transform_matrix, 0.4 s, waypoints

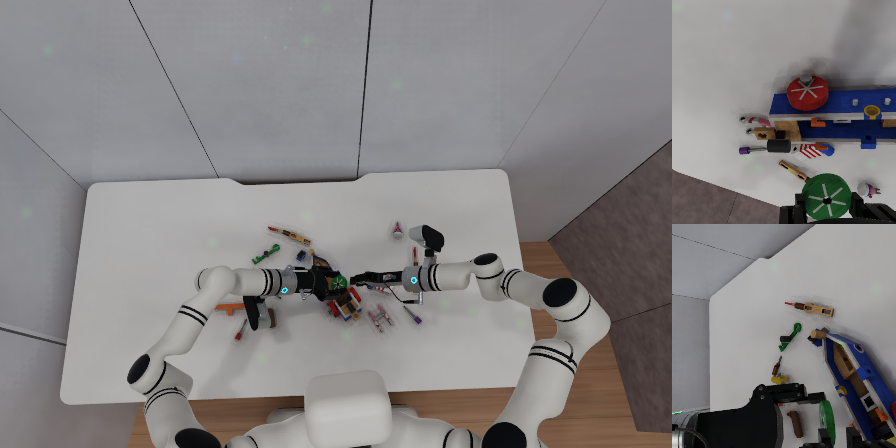R 358 -37 153, 11 78 -61, 0 -62 -79, 18. L 361 10 130, 11 -78 -61, 91 32 -25, 43. Camera 68 22 1350, 34 -1 -94, -3 -100 0
right matrix: 0.994 -0.004 0.113 0.358 -0.091 -0.616 0.782 -0.037 0.067 -0.788 -0.613 0.153; gripper: 0.018
left matrix: -0.389 0.915 0.110 0.361 0.531 0.320 -0.784 0.010 -0.753 -0.247 -0.611 0.130; gripper: 0.043

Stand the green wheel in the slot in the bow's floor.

right matrix: 0.995 0.009 0.104 0.367 -0.076 -0.618 0.782 -0.016 0.071 -0.786 -0.614 0.137
left matrix: -0.391 0.913 0.113 0.361 0.537 0.327 -0.778 0.011 -0.747 -0.243 -0.618 0.130; gripper: 0.027
